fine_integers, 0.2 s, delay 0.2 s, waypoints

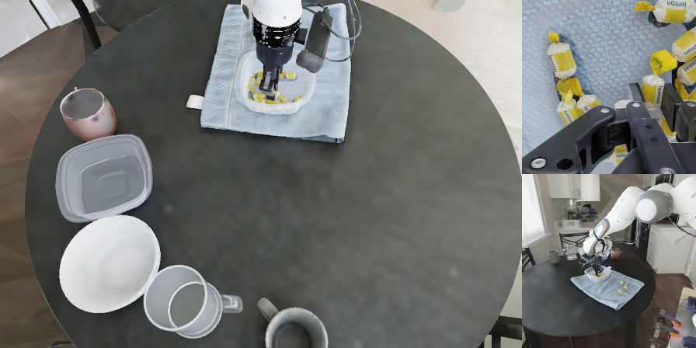R 689 -78 22, 0 -1 -100, 96 -28 0, 20. Camera 1219 -107 655, -45 0 -89, 1 100 0
68902,-7828,2217,25108,18750,-134,2021

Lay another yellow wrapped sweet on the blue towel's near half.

68161,-7736,4758,25134,18899,3,0
